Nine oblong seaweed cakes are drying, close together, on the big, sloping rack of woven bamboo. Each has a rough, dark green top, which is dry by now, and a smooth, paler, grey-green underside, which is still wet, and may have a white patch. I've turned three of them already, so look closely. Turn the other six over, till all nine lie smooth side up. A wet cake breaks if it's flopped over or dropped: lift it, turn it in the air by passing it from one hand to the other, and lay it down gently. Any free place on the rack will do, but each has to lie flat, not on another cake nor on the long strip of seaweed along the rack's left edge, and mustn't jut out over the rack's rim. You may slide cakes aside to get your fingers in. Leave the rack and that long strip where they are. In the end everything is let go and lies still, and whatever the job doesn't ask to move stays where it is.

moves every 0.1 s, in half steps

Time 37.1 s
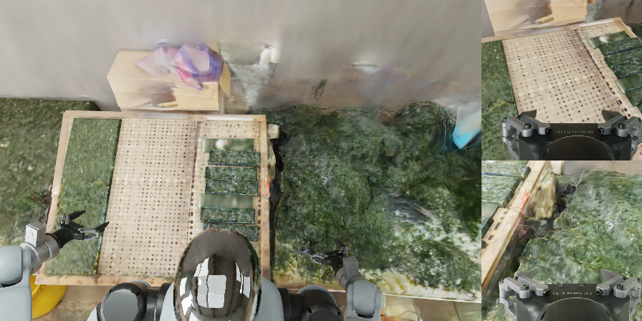C555 R585780347483558579597498522102e572740202 L381742353533558575591500459102e381710213

R495500503e501502502
R477502513501494502500e507508508
R452502525504488502500e516516516
R430504536505482501500e526522524
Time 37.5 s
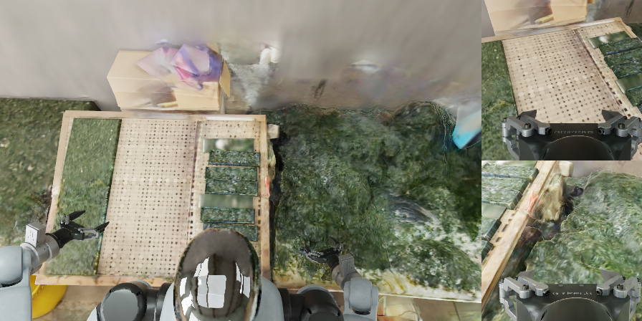C555 R579781350478557579596498528102e574742204 L381742353533558575591500459102e381710213

R409504543506476503500e532528535
R388502546508472502500e539532544
R371502544508466502500e543534551
R354500538510462501500e550534559
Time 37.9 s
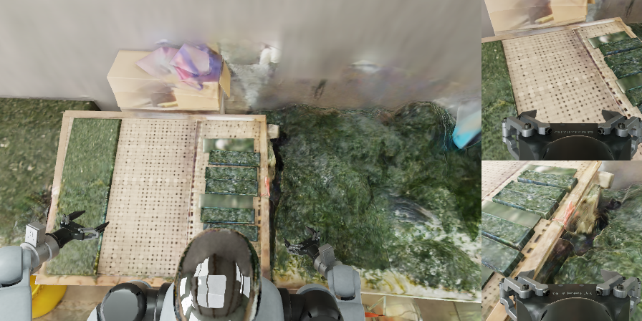C555 R556781359461553576588497547102e581747213 L381742353533558575591500459102e381710213

R346498529511460498500e553532564
R341500513510458497500e554528570
R343500500509454495500e556526576
R348506484509454492500e557520578
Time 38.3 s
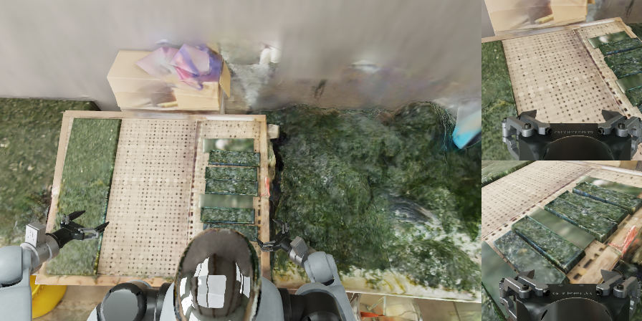C555 R525782361442550564570491571102e592753227 L381742353533558575591500459102e381710213

R356510467511454491500e557512578
R368518451510454490500e554504577
R386526443508456486500e552500578
R405532435507458484500e548496576
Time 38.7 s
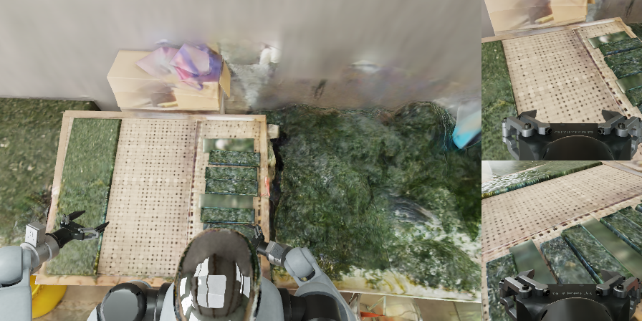C555 R499786351428552547544481588102e602753241 L381742353533558575591500459102e381710213

R422536429507460484500e546490568
R439540427507464484500e543484563
R457542430505468485500e539482556
R471540434504470486500e532482548
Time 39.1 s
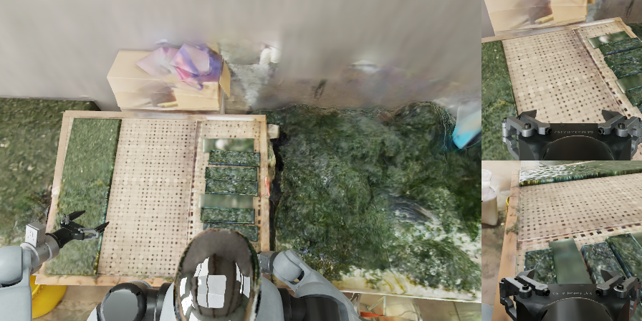C555 R488793337424558531519474595102e610751253 L381742353533558575591500459102e381710213

R483538443504476486500e527484540
R491532452503480489500e522484531
R496524465502486492500e516488523
R501516481501492495500e510492513
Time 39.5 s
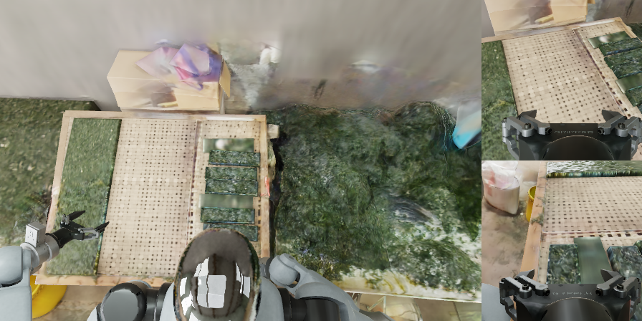C555 R486799328425562523506471596102e614748259 L381742353533558575591500459102e381710213

R500506493e506496506
hold
hold
hold
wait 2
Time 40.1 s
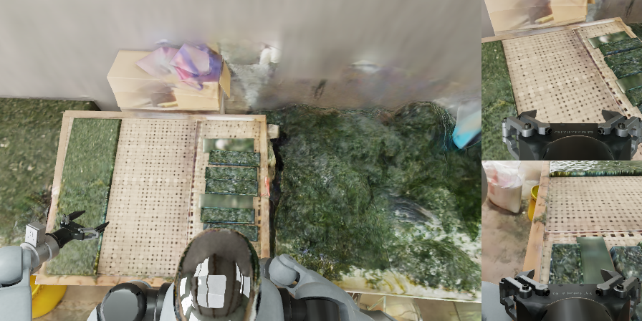C555 R486799327425563522504471596102e615748259 L381742353533558575591500459102e381710213

R502508503500500500462
R501514506500500500462
R501526509500500500471
R499532510503500501490
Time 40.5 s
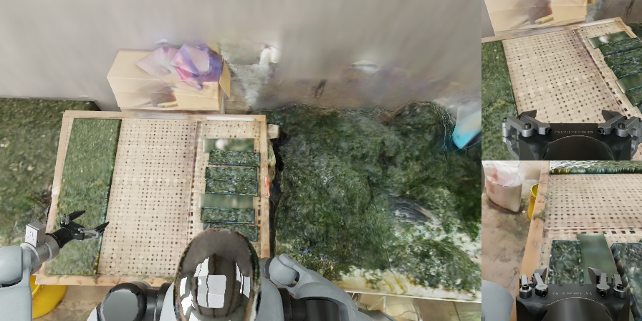C555 R486803329425562522504470595065e614749260 L381742353533558575591500459102e381710213

R500538512
R501538509
R500530507
R500522504
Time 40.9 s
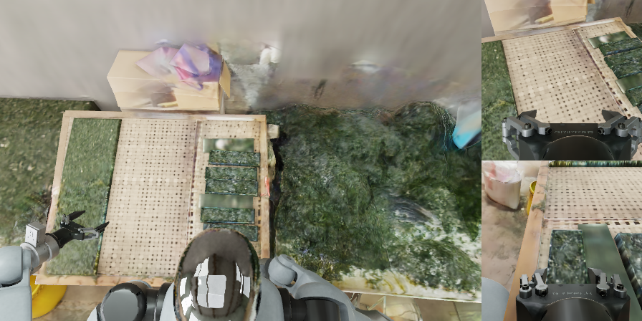C555 R486809330425562523504470595065e613750260 L381742353533558575591500459102e381710213

R498514497
R498512492
R497508490498500501495
R498506492498500501495
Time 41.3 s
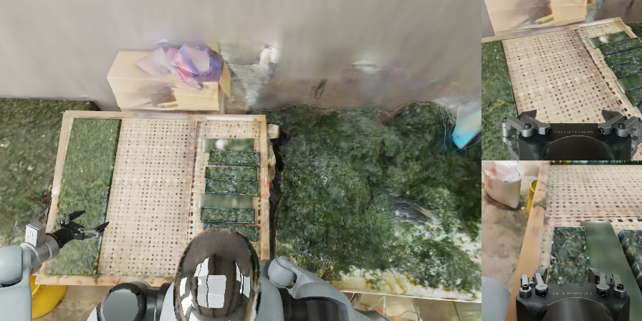C555 R486811330425562523504470595062e613750259 L381742353533558575591500459102e381710213

R498504497498500501492
R497504499498500501494
R497504499
hold
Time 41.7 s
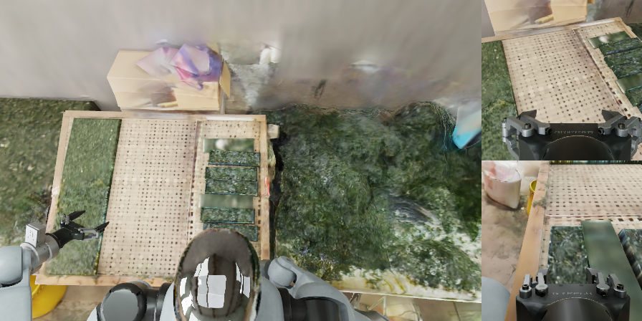C555 R486812330425562523504470595056e612750259 L381742353533558575591500459102e381710213

hold
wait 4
R500500500500500500480
R500500500500500500480
R500500500500500500482
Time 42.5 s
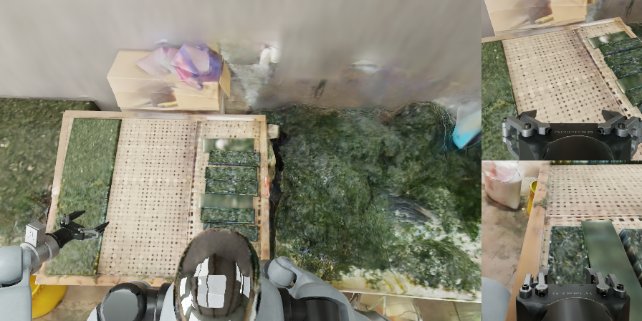C555 R486812329425562522504471596054e612751259 L381742353533558575591500459102e381710213

R501500502500500500483
R501500502500500500483
hold
R499492498 L500500500500500500470
R500484496 L500500500500500500470
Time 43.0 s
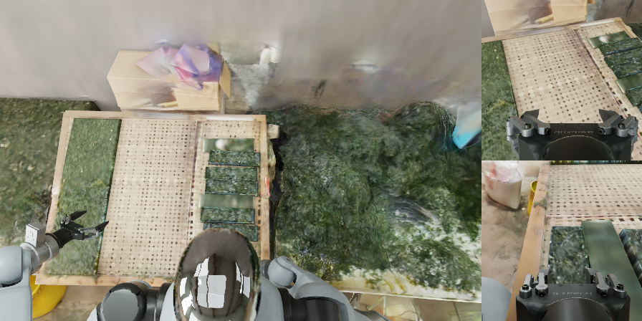C555 R486812329425562522504471596053e612750259 L381742353533558575591500459087e381709213

R499466494 L500500500500500500478e496456493
R498454492 L500500500500500500494e495442491
R491438508495504507490 L500504500
R486430524488508516490 L505500504501500497500
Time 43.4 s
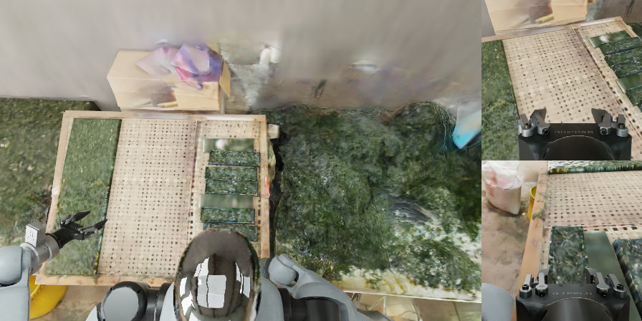C555 R485803329423561521507475597053e613750260 L381742353533558575591500459073e380704212

R483428558482514524490 L527504515500500484500e487460505
R480432581475518533490 L546510524498498473500e479452512
R480438606468524541490 L564520535497496463500
R480440618462526545490 L582522545498494453500
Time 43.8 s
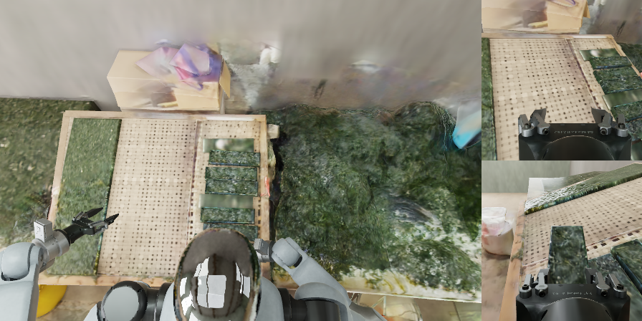C555 R481790342414546520521496598053e607756262 L390743358542551575590485460073e377702215

R479438632457528550490 L601526555497494442500e459494545
R476432639455532554490 L611528561495494436500e451488556
R475432641452534558490 L617538562495494431500
R473430641451534559490 L618540568495490427500
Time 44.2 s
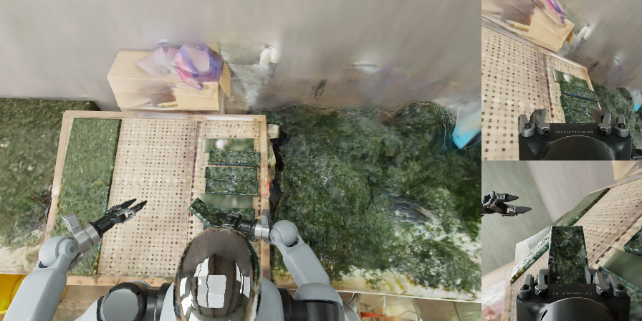C555 R475775371406515530534545583053e586770269 L417746373561524576571442461073e368707230

R474432640451532559490e396542544 L618544568492490426500
R472430636451532559490e399532545 L618546568490490427500
R475440625454528552490 L603548563490490434500
R484464569476516530490 L554544533490494462500
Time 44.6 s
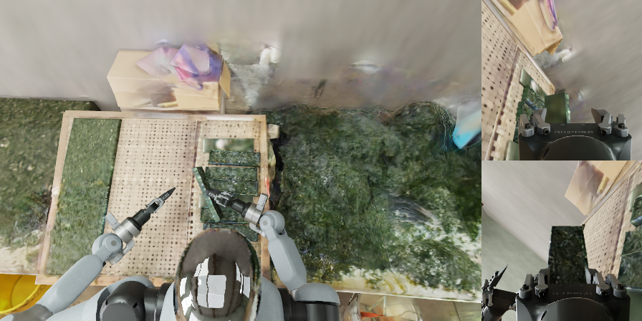C555 R470763396412493548524579556053e565777276 L442750385564495577537415463073e360718252

R487462570476516530490 L549546536490492462500
R494476550481512520490e488500523 L528536532492490470500
R483464551482512524490e489498529 L544544532490492467500
R490470566475516528490 L551542544489490458500
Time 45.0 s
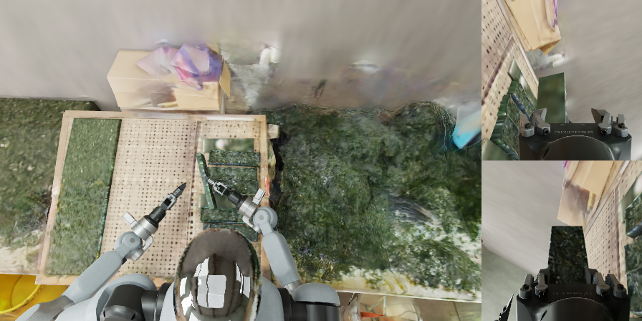C555 R468758408420486558514590540053e559777280 L454752392560480577515408464073e366735260

R480462562476514530490 L554546538488490459500
R488468551482512524490e470498524 L532544532489490469500
R498482529491506512490e514496524 L507538519491492484500
R495496507 L491538508490494494500
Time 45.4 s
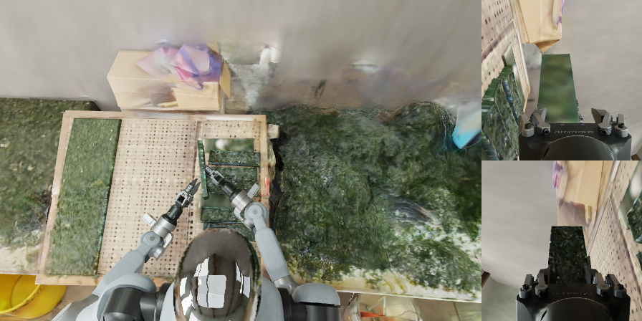C555 R466753416426482565503595530053e552777283 L463754397555470578499406465073e378752263

L481534504490494499500
Re514498504 L482534501490494499500
Re514498504 L482534501490494499500
L481534499490492499500
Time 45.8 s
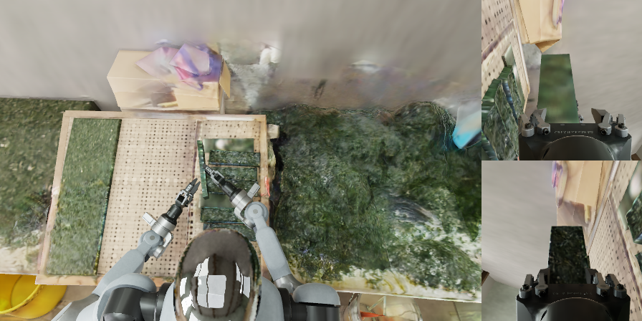C555 R466753416426483565503595530053e554777284 L463754397555470578499406465073e379752264

L483532498490492499500
L488522500493496500500
L492508502
L494506501
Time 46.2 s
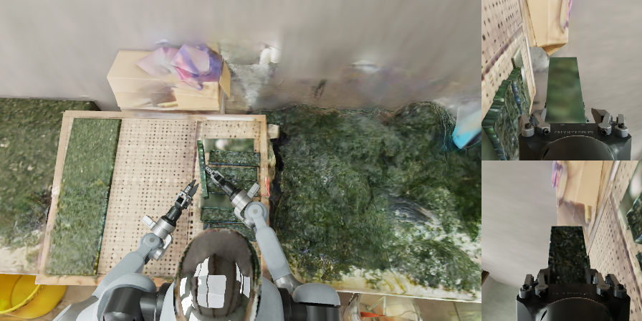C555 R466753416426483565504595530053e554777284 L462757397553473580499405468073e379752262

L497506499
L497504499
hold
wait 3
L505498509
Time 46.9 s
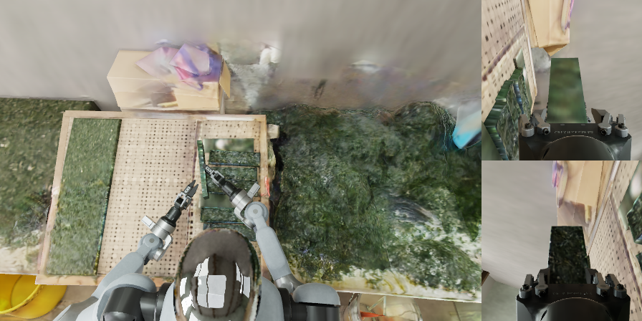C555 R466753416426483565503595530053e554777285 L461758397553473581499405469073e378751262

L510496517
L521492529499498498500
L528494537
L526490533
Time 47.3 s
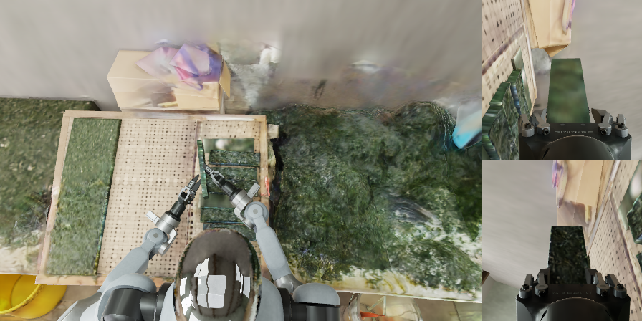C555 R466753416426483565503595530053e554777285 L464756403552474581499405470073e382755265

L521492529
L516498516
L509500504
L504504500500502500463
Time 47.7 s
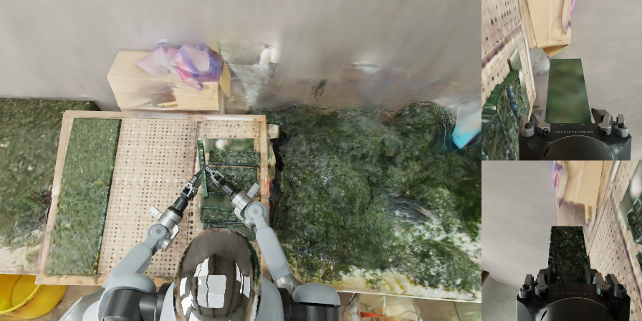C555 R466753416426483565503595530053e554777285 L467755407552473581499405469068e384757269

L504502500499502498463
L504502500500500500473
L504500500500500500483
L503500498500500500484
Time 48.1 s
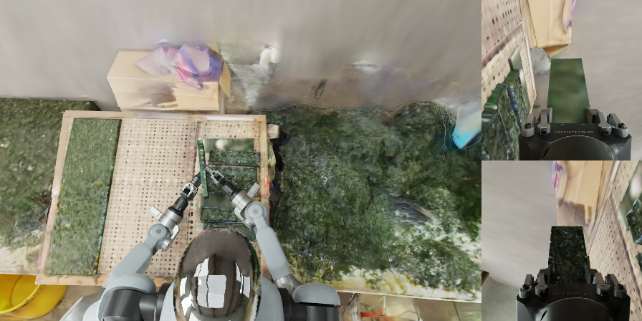C555 R466753416426483565504595530053e554777285 L467755407552473581499405469053e384758269

L503500498500502500484
hold
R499500498498500501519
R499500498498500501519
R507500496500500500516e542496508 L497500499
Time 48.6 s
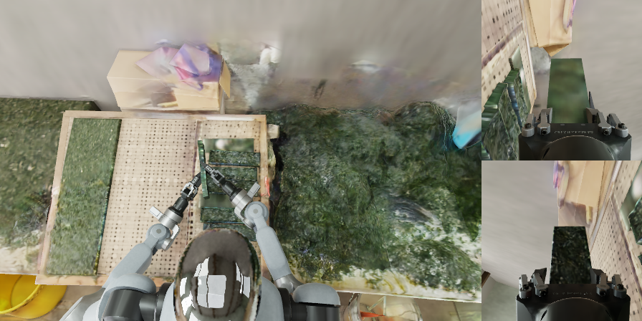C555 R466752416426482565502596529068e555777285 L467756407552474581499405470053e384757269

R519508496500500500505e562492511 L492500498
R537510492 L478500499
R546504487 L468502497
R550510475507498492500e584484493 L453510495501494513490
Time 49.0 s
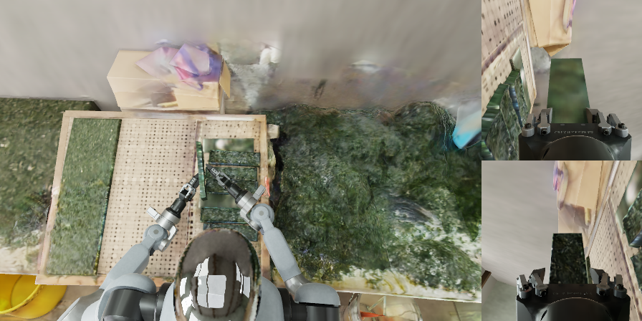C555 R473753413426482564503595531071e566775285 L464757405553475581500405470053e381755267

R550518467512494484500e603474498 L443520489500492528490
R536532454522486471500 L433524481498488545490
R521532444530482464500 L433524476498486557490
R520540438537478456492 L429526469498486568490
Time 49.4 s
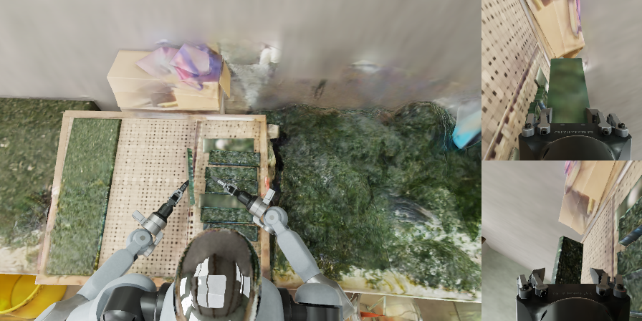C555 R479759403416488553518586548070e585769285 L451764401551496586536411474053e369740262

R522542430541476451492 L425528467500484576490
R523546424547472445494 L424532465500484581490
R522548418549470441500e596430518 L427536466499484582490
R525546419551470440500 L430538471498484580490e468416509
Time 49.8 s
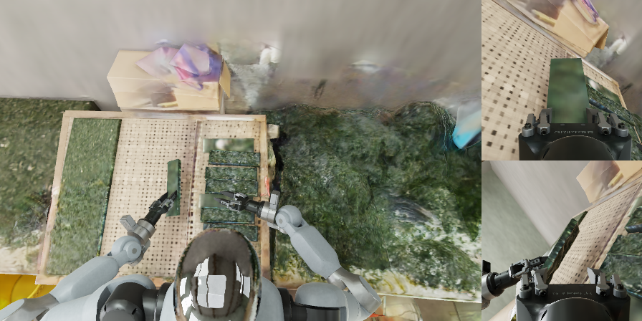C555 R483768389407506536533558574063e601759288 L435773395536521591579442482053e358718260

R524546414553468439500 L437542472497484575490e482450513
R522546418552468442500 L446540478499486565490
R519546422550468443500 L458540483496488558490
R518548427548470447500 L473530493498492540490
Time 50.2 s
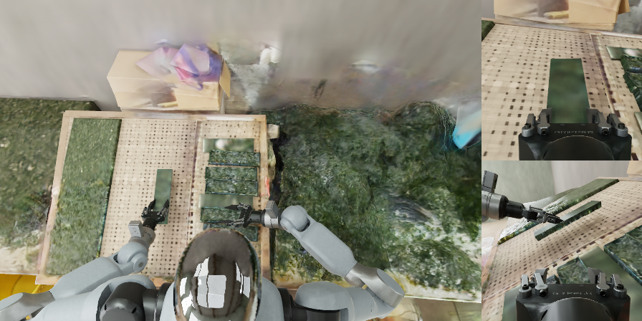C555 R488780372411540522527506596063e615745290 L422784390510537592599492493053e356713264

R515546434543472450500 L487520498499494526490
R513544446536476458500 L492512502501496513490
R510538457533478465500 L498504504
R507532473524484474500 L496500505
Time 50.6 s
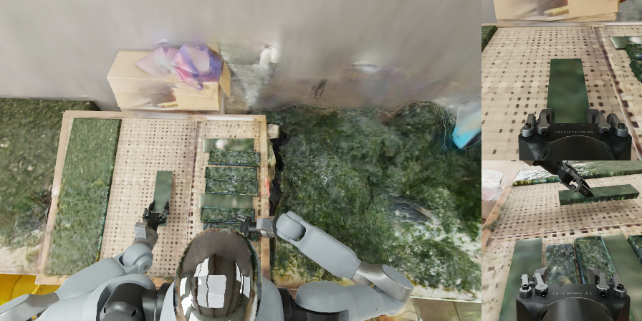C555 R490789362422559521508476597063e619739291 L422786390505538592600501495053e357717264

R502522483516490484500 L498498504
R502512496508496491500 L498496504
R501506502 L498498504
R499500505 L498498504
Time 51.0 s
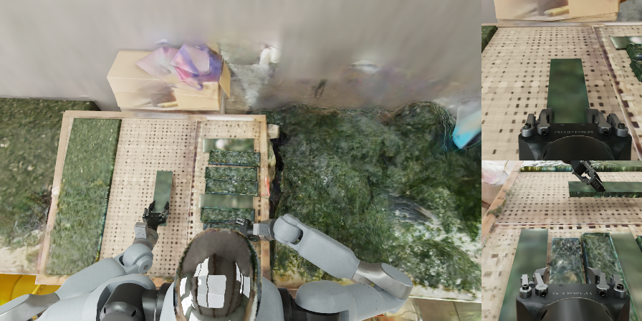C555 R491792360426563522503471596063e619739292 L422786390505538592600501495053e357718264

L498498504
R499498503
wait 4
R499504505 L499504503
R497508506 L498510504
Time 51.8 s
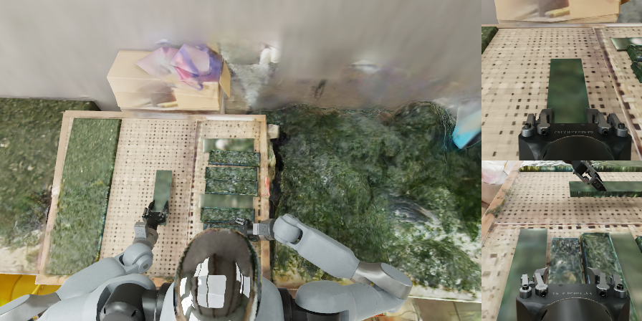C555 R490793361425563522503470595063e619739293 L421786391504537593600501495053e358719264

R498516508 L499524505
R498524508 L500532507
R499528510 L500536507
R500530507 L500536507
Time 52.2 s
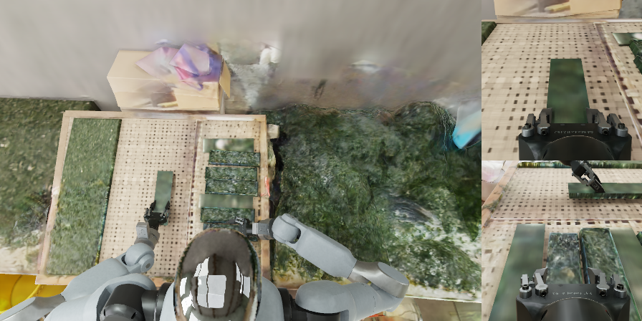C555 R490796363425563523503470595063e618741293 L421792393505537593600500495053e360724263

R499524503 L500530504
R502520499 L499524503
R499518491 L500514500
R501520486 L499508498
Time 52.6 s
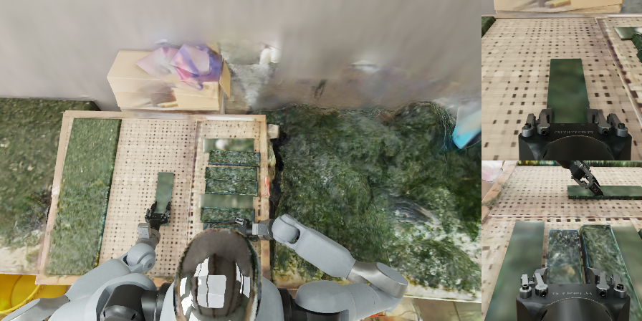C555 R490799363425562523503469595063e617741293 L421795394504537593600501495053e361727263

R501518486
R502516487
R502510496498500501492
R503508501498500501492
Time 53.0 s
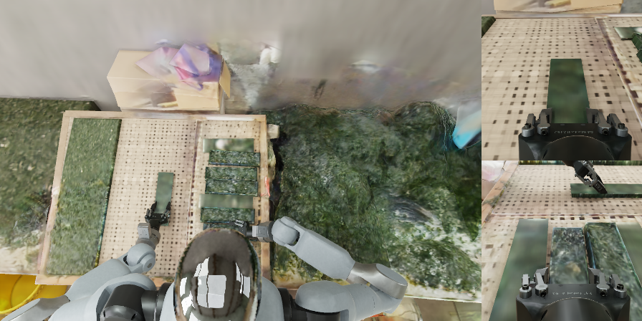C555 R490801362425562522503470595061e617742293 L421795394504537593600501495053e361727263

R503508501497502499495
R499504498
R496500498
hold
